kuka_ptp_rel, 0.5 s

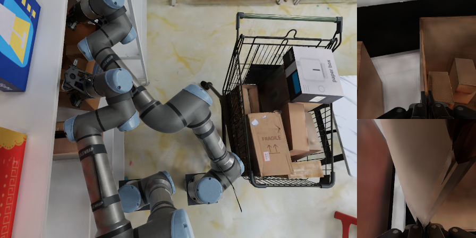R joints -54 -138 -34 -50 122 -206, 752 384 1073, 19 80 -57, -97 23 1, 5. L joints -74 -72 -112 -56 132 -48, 420 348 1075, 18 75 -64, 97 -24 -1, 5. Camera 74 3 1863, 26 -7 -96, -9 -99 5

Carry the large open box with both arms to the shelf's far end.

R: PTP_REL {A1 0.01, A2 0.01, A3 -0.05, A4 0.10, A5 -0.02, A6 0.08}
R: GRIP(3.5)
L: PTP_REL {A1 0.11, A2 -0.01, A3 -0.01, A4 0.17, A5 -0.13, A6 0.17}
L: GRIP(3.5)
